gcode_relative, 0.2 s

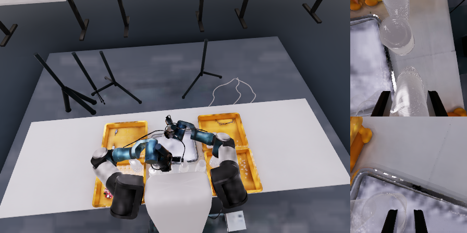R 459 18 119, 40 25 -88, 36 -93 -10, 20. L 194 39 214, -5 -33 -94, -99 17 0, 45. Camera -145 6 1334, 52 -2 -85, -9 -100 -2

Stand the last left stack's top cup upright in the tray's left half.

T1 G91 G1 X-0.3 Y0.3 Z7.6 A0.0 B0.0 C0.0 S20.2
T2 G91 G1 X-0.4 Y0.0 Z8.0 A0.0 B0.2 C0.0 S43.5
